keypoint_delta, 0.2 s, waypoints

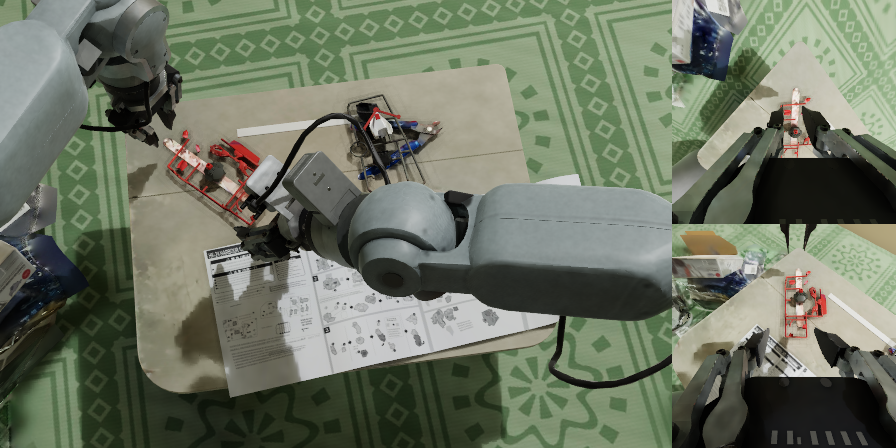R -97 937 329, -53 77 36, 59 3 81, 61. L -214 935 426, -1 100 0, 60 0 80, 24. Camera 996, 0 95 32, 100 0 0

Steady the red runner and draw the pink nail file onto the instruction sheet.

R500503499503500504498499496 L500501500498499497504499505
